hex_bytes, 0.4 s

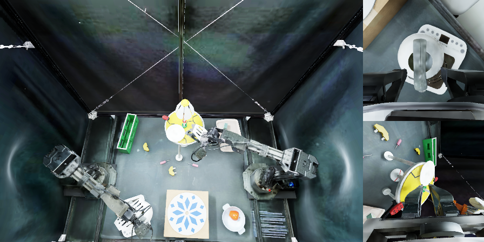R 44 970 392, -70 66 28, -62 -75 23, 13. L -207 1076 26, 6 100 -7, -73 -1 -69, 51. Camera 1250, 1 90 43, 100 -1 0

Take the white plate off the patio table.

81F7BC879800800800CFA7F97FB87F80080080038F
